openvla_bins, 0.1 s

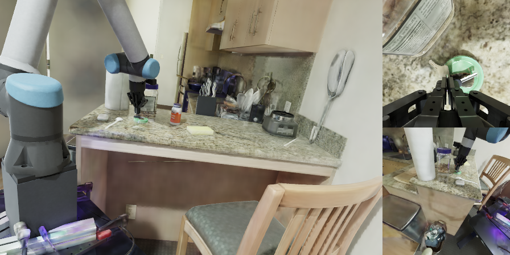R -264 -84 1148, -11 87 48, 77 38 -51, 3. Camera 346, 15 -95 -29

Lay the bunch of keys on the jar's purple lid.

129 126 127 127 128 128 0
